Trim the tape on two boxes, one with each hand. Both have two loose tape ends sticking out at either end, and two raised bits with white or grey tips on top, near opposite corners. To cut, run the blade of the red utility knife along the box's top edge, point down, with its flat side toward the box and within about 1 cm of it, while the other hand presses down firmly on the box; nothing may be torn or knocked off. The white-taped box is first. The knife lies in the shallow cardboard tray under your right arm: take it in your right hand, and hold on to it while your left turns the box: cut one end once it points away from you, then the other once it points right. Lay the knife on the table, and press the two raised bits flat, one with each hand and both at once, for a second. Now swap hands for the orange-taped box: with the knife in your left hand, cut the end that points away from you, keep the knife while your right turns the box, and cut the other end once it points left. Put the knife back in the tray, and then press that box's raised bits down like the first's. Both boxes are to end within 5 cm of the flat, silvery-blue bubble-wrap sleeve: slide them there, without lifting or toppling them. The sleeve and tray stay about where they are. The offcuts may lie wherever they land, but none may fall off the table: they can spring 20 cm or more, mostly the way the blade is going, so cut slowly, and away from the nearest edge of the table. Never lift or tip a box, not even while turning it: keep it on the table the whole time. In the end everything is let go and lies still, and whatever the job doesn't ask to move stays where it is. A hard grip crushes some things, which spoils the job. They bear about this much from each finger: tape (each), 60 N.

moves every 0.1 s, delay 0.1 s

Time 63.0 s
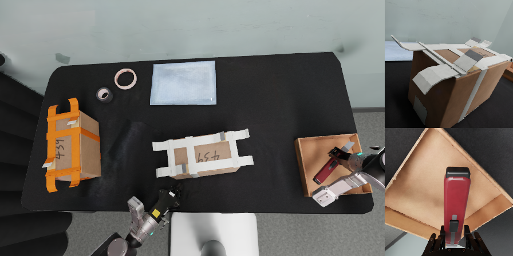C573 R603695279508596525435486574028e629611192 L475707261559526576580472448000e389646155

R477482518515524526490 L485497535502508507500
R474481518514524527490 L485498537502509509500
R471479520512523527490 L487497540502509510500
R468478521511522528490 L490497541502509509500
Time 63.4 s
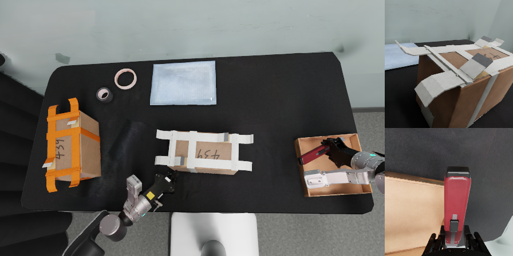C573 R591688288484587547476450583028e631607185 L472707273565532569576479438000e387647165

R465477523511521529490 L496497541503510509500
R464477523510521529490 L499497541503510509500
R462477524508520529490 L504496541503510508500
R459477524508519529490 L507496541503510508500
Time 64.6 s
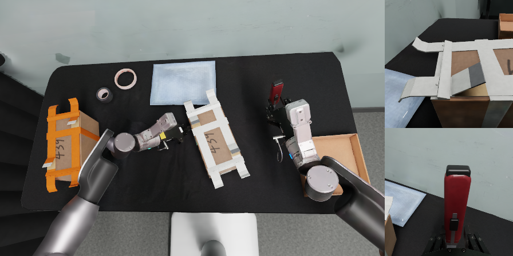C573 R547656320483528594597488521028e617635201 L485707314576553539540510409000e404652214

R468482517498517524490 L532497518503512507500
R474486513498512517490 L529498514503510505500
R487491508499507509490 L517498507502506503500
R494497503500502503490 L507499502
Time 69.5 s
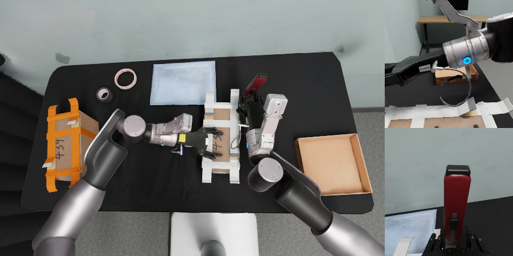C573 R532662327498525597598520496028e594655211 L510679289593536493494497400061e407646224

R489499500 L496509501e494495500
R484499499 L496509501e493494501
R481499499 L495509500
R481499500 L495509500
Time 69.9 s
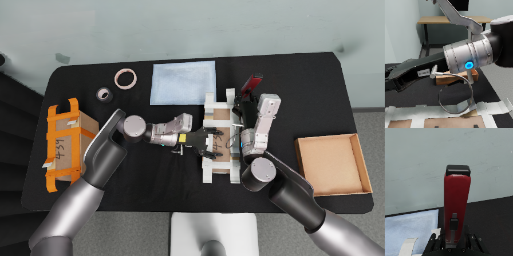C573 R528662327499525597598520496028e591656212 L511679289593536494494497400061e406645225

R484499501 L495509500
R483499501 L495509500
R483499500 L495509500
R483499500 L495509500
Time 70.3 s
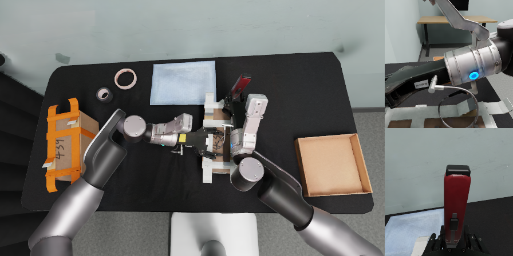C573 R521662327499525597598520496028e586657215 L511679289593536494494497400061e406644225

R483499501 L495509500e495495500
R484499501 L495509500e494494501
R485499501 L495509500
R487499501e485504501 L495509500
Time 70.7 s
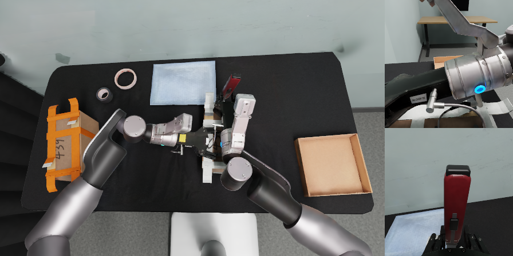C573 R515662328499525597598520496028e580658217 L511679289593536494494497400061e405643225

R490499501e486505500 L495509500
R492500500 L495509500
R493500501 L495509500
R490499500 L495509500
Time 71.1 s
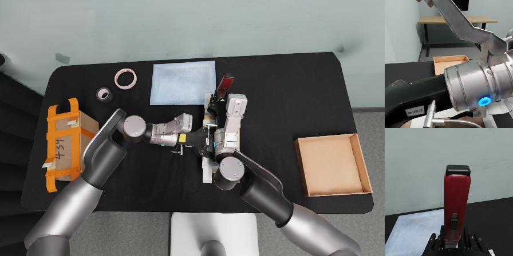C573 R511662328499525597598520496028e576659217 L511679289593536494494497400061e405643226

R488499500 L495509500
R483499499 L495509500
R483499500 L495509500e495495500
R487492501e484501502 L496499500e494492501
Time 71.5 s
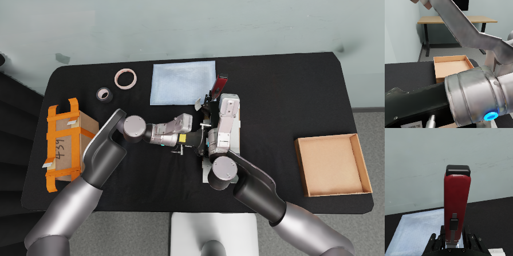C573 R506662328499525597598520496028e572659218 L511679289593536494494497400061e405643226

R490487501e486501502 L497490500
R500478501 L492483501
R508472500 L487478502
R509478501 L489486503
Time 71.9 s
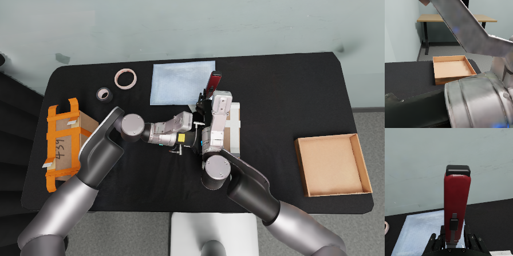C573 R503657328499526597598519496028e568660219 L509675288592537493494495400061e403640226

R505490502 L494494503
R503498501 L497499502
R502499501 L498500502
R502499501 L498500502
R502499501 L498499502
R502499501 L498499502
L498500501
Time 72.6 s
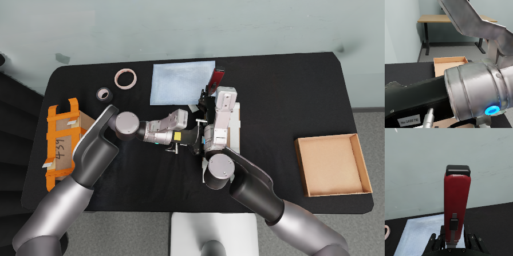C573 R504654328499525597598520496028e569659220 L507673289592537494495496400061e401639226

hold
hold
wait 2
R502496500506497496490 L488496495501498500500
R504492499511492493490 L476491490501497500500
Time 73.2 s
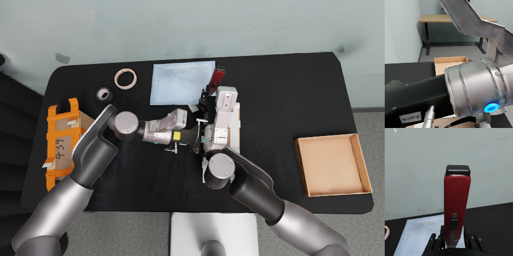C573 R505653329499523597598519497028e571658220 L506672289593537494495496400061e400638225

R511493498517485487490 L469496486500497500488
R519492497522481482490 L470502485500497500488
R529497496521480479490 L472512484499497500475
R531499495519479478490 L475517484498498500482
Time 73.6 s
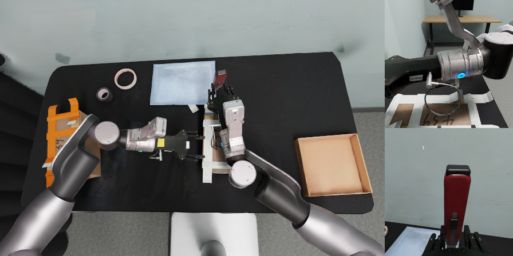C573 R509648328478500598598498522028e589653217 L495671285593537499500497400048e391637217

R537501494515479477490 L481525484496498500473
R541504494511478477490 L485529485496498500481
R546504494505479479490 L492536487496499500476
R549505493500481482490 L496540489496499500485
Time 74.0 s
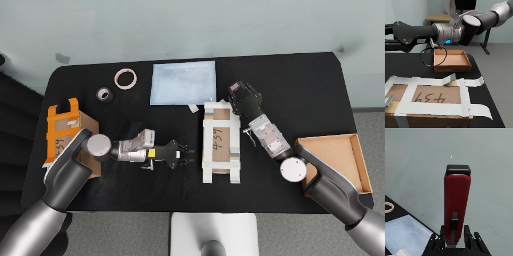C573 R521648324446494584579464549028e611639210 L488680279593537500503493400017e387637210

R549503492495482487490 L504547490496500500487
R548503493491483489490 L510552491496500500495
R548499495489485493490 L518537494497500500500
R546497495487486496490 L522519496
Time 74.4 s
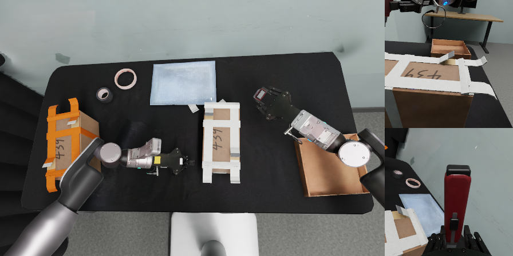C573 R538650318424512564555459573028e621626205 L489698276593537499503489401000e391642209

R544498495485486499490 L527505494500496500500
R542497496484487501490 L530503489500492501500
R534497499486490502490 L535500483501491501500
R525496500489492503490 L537500483502489501500
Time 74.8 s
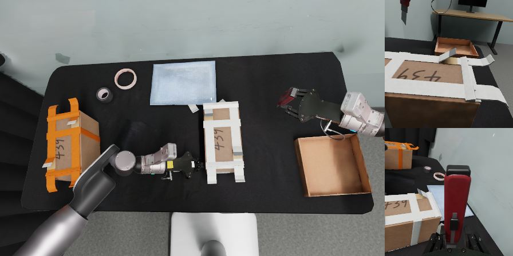C573 R554650314413525542537477590028e622621207 L499701275592538508513489401000e393646208

R512498502494496502490 L539499484502488501500
R504499503 L540499486501488502500
L542498489501488501500
L543497492501488501500
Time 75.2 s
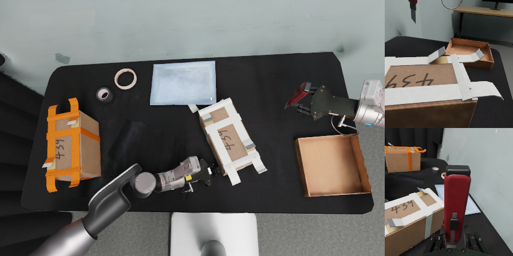C573 R559649314410525536533485593028e620621211 L513701272587541527533494406000e395651203

L543498498500488501500
L543497502501488501500
L541497507501488501500
L540497508500488501500
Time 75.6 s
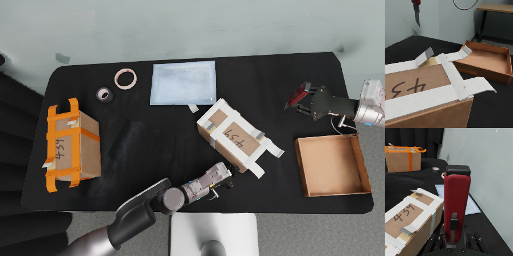C573 R559649314410525536533485593028e620621211 L528701274579543544550497414000e407660202

L537498514500487502500
L536498517501487502500
L531498518500488501500
L526498517500490501500
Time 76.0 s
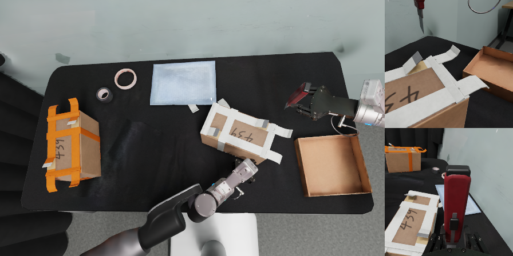C573 R559649314410525536533485593028e620621211 L541701280567545559566499425000e424667203

L514499510500494501500
L505499503
hold
hold
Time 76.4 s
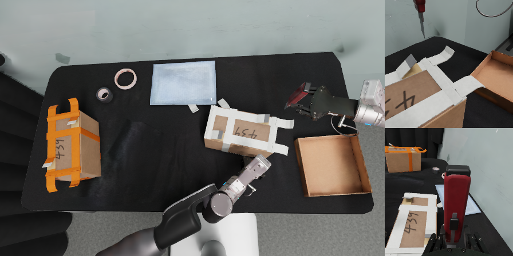C573 R559649314410525536533485593028e620621211 L546701283563546563571500430000e433669203

hold
R500508498 L499490492500502499500
R500516496499500500490 L497480484499503499500
R500523496 L495460479498507498500
R500524497 L494444479497510497500
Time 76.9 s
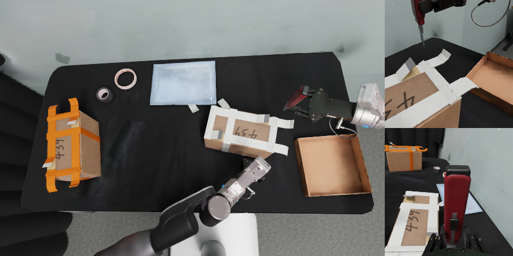C573 R559652313410525535533485593028e619622211 L545696279565547560569498427000e431668204

R500522498 L494438499499512497500
R500520498 L495442516500513498500
R501512499 L495463541502511502500
R501506500 L497481557503510505500
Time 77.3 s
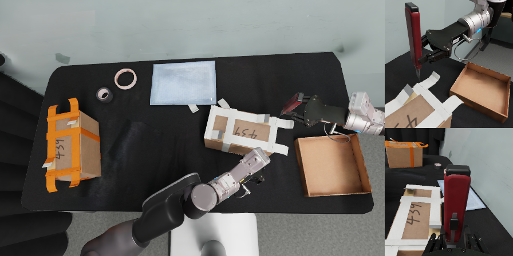C573 R558660312410525535533486593028e618625211 L544675279576547546554493416000e427663213

R501502501 L497503559503507506500
L498513554503504506500
L499521529501502504500
L500519512
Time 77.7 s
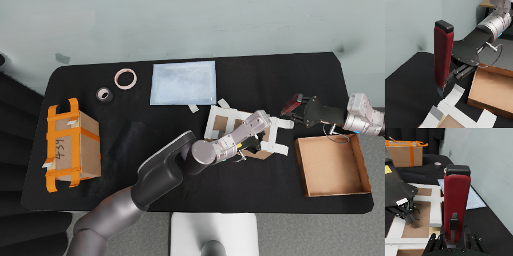C573 R558660312410525535533486593028e618625211 L543676299576550540547500412000e427653228

L500519498
Re501494502 L498519494
Re501494502 L498513493
L498512493
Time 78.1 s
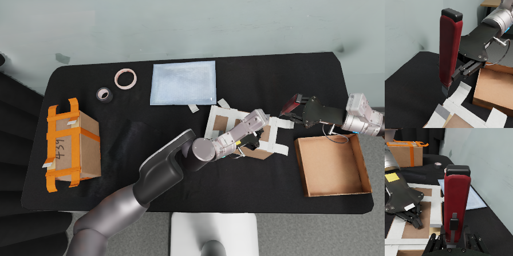C573 R558661312410525535533486594028e618624211 L544680301577549541547501412000e427652228

L499511494
L499511494
L499511494
L499510494
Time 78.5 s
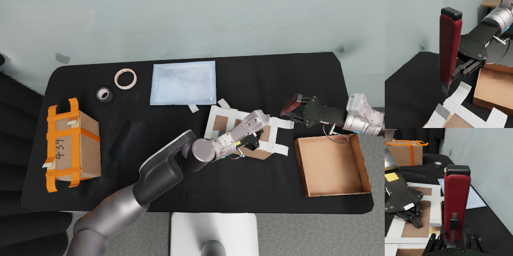C573 R558661312410526535533486593028e618624211 L544680301577549541547501412000e427653228

L499510494
L499510494
L499510494
L499510494
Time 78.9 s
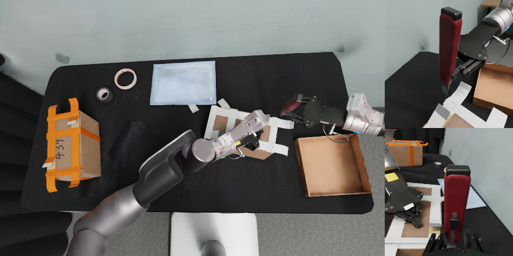C573 R559661312410526535533486593028e619624211 L544680301577549541547501412000e427653228

L499510494
L499510494
L499510494
R500500497 L499510494
R499500494 L499510494
R498500491 L499510494
R497501490 L499510494
R498501490 L499510494
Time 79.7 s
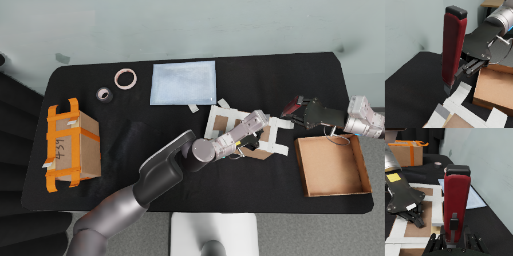C573 R559660310410526536533486593028e620623209 L544680301577549541547501412000e427653228

R497501490 L499510494
R496501487 L499510494
R494501483 L499510494
R494501481 L499510494
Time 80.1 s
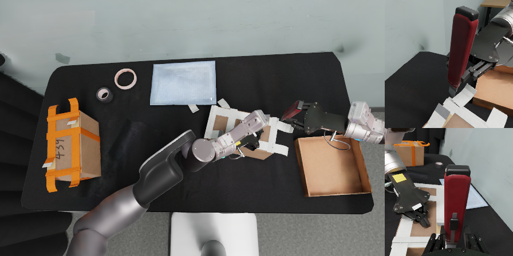C573 R558660306410526536534485593028e622622206 L544680301577549541547501412000e427653228

R496501481 L499510494
R495502481 L499510494
R495502481 L499510494
R495501480 L499510494
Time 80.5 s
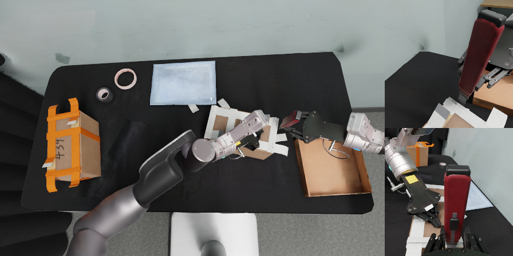C573 R556660300410525536533485593028e625620200 L544680301577549541547501412000e427653228

R495501480 L499510494
R495502481 L499510494
R495502482 L499510494
R496501485 L499510494
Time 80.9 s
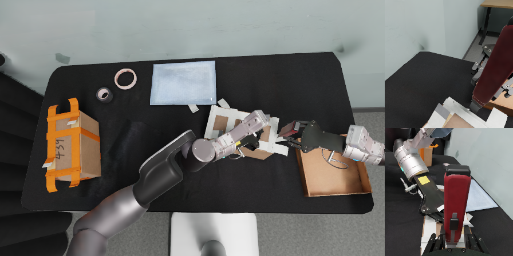C573 R555660293410525536533485593028e627617195 L544680301577549541547501412000e427653228

R497501487 L499510494
R497501489 L499510494
R497501490 L499510494
R496501489 L499510494
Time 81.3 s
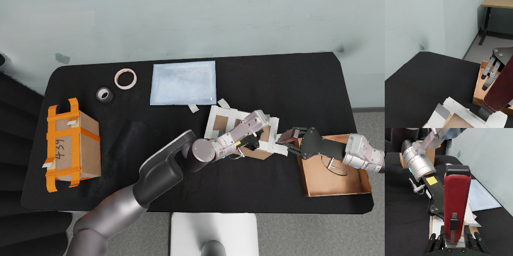C573 R554660289410526536533485593028e628615192 L544680301577549541547501412000e427653228

R496501488 L499510494
R494501484 L499510495
R493501481 L498510495
R495497483 L498510495
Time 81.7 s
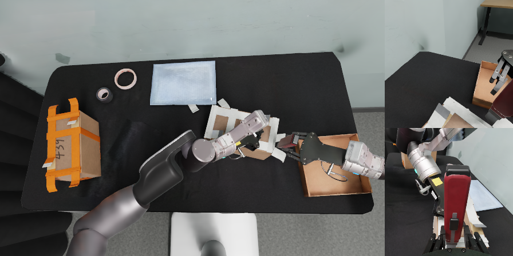C573 R552660285410525536534485593028e629613189 L544680301577549541547501412000e427653228

R497491485 L498510495
R497481491 L500501497
R498473496 L501492499
R498479499 L496484497
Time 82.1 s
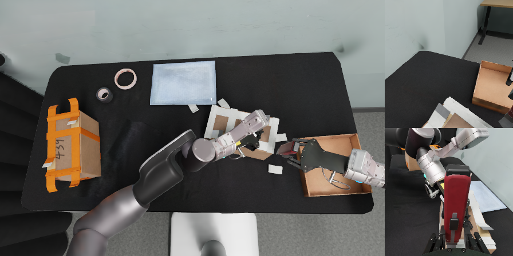C573 R552656280410526536533487593028e630609185 L543680300576550541547500412000e427652228

R499492499 L492478495
L494484497
L498493499
hold
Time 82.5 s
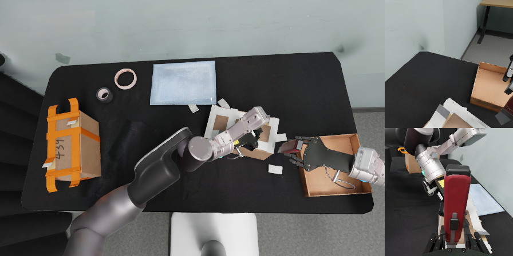C573 R551652280410526536533486593028e631607184 L541675299576551540547500411000e426651229

hold
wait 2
R493494495499500499490 L491494497500503501500
R487488491 L482488495499505501500
R471500479497502495490 L472487497499505501500
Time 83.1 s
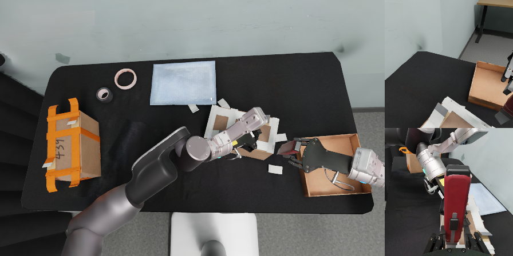C573 R550651279410527535533487593028e631607183 L539673298577552537544500410000e423650229

R458517469494503490490 L467489497499505502500
R451532462490500485490 L464493498499502503500
R453540465489499482490 L464494499499500503500
R456541472489494479490 L464498498499498504500
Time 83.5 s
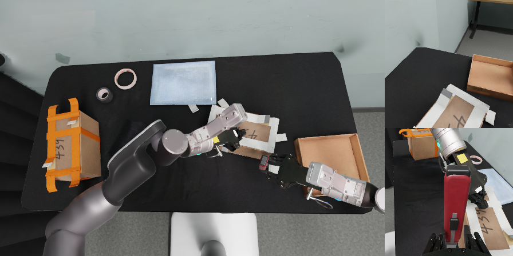C573 R535660269419546535535491593028e631606183 L526670297577555532539499408000e413645229

R459541475489490477490 L463501500499495506500
R464538484492483475490 L470504500498492506500
R467537487494477474490 L476508500497491506500
R474534496499475474490 L488505498498495503500e495498498
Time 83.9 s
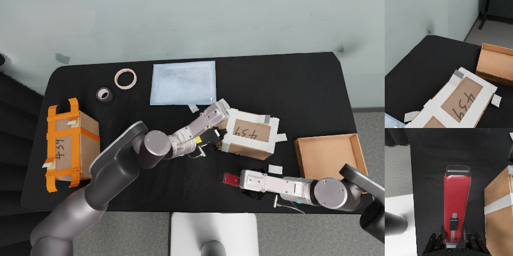C573 R522679259438577512516497599028e625616201 L513671298569562538547501412000e407644226

R478532498502472474490 L497502499e494494501
R484530500505470474490
R488528502508470475490
R492527504511470475490
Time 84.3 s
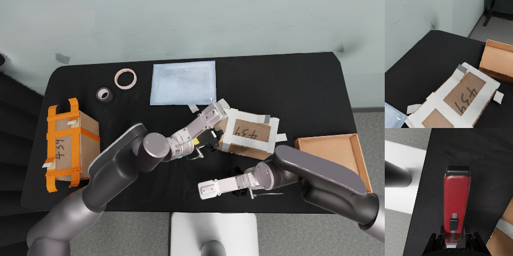C573 R515693259470595496475496597028e607618228 L511672297567563539550500413000e405643226

R494527504513470475490
R495527504515470476490 Le494491503
R497529504516471477490 Le494490503
R499528502513479482490e446481518 L498500501
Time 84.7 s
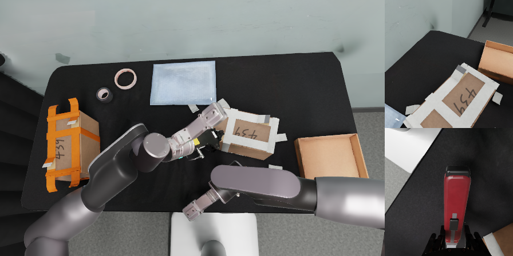C573 R513704261504600509436495577028e586611243 L511672297568563539550500413000e405642226

R500526500509486488490e456486512
R502519504505493493490
R502516503502498497490
R500509503 Le495492503
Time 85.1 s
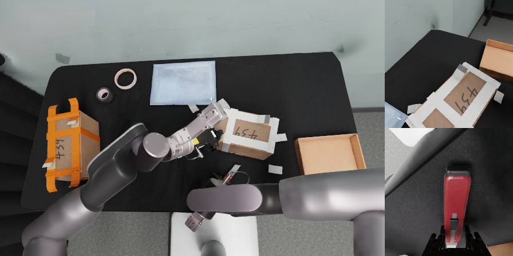C573 R513713261516597521423499564028e571608248 L511672297567563539550500413000e404641227

R501504500 Le495492503
L498500502
hold
hold
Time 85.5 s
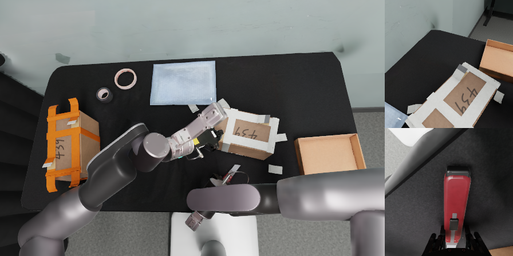C573 R513714261516596521423499564028e571609248 L511672297567563539550501413000e403639227

hold
hold
hold
hold
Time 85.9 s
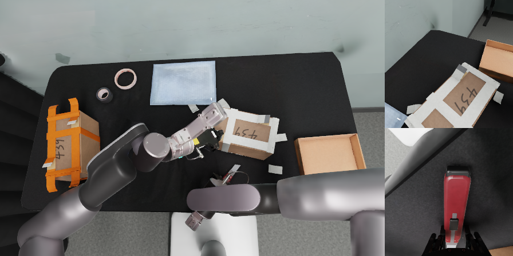C573 R513714261516596521423499564028e571609248 L511672297567563539550500413000e403639227

hold
R500500500500500500520 L499499500
R500500500500500500520
R500500500500500500518
hold
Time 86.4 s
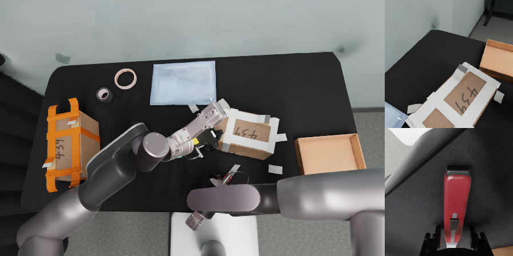C573 R513714261516596521423499564045e571608248 L511672297567563539550500413000e403639227

R501487500499502503500
R502474500499504506500
R510454502498510512500e546473490
R519442503496515518500e567471479 Le496492503
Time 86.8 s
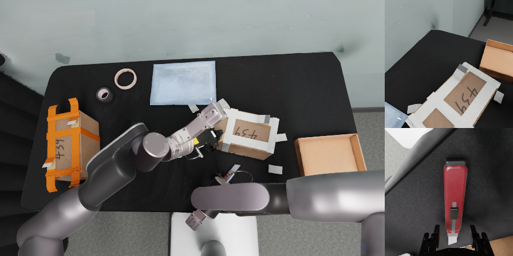C573 R514708261511598519427495568047e578605246 L511672297567563539550500413000e403638227

R527440511496520522500 Le495491503
R531446514495522524500
R534454518494524526488
R535458523495526527488
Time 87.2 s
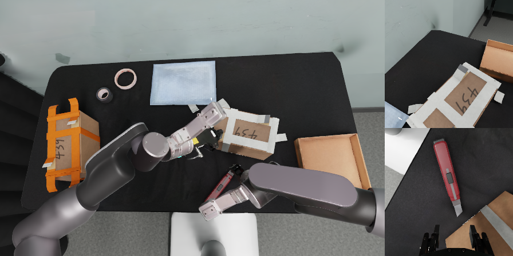C573 R524687264485598512451482585045e606599231 L511671298567563539550501413000e402637228

R535465529494527526481
R534470533493527526487
R532476542493528526482 Le496492503
R530481546494528525488 Le496491503
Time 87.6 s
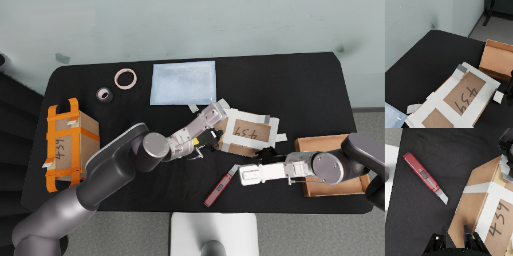C573 R536673275453587516494479598023e623602210 L511671297567563538550500413000e402636228

R524488553494527523484 L499500502
R520494558494527522489
R511502559495524518490
R504508557496521515500
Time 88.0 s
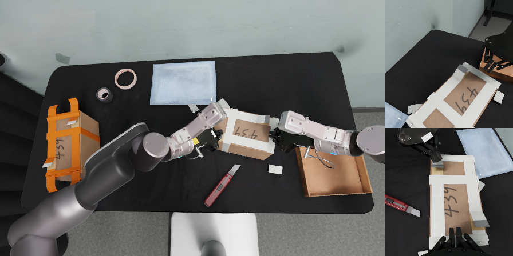C573 R545668296436570532537492593001e625606205 L511671297567563539550501413000e401635229

R498514537497512510500e489520516 L500506500
R499518518499505504500e492517509 L500512501
R498520505 L499519500
R498521501 L499523498
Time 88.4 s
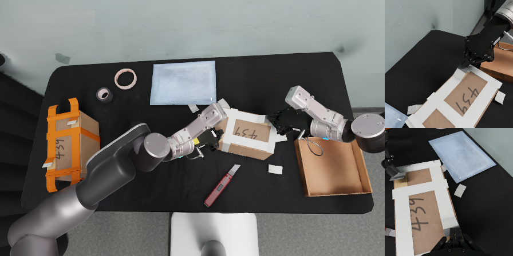C573 R546673309434563541551499586000e622612211 L511674298567563539550501413000e401635228

R500520498 L498521496
R501520496 L497519495
R501512497 L497512497
R501507497 L498508497
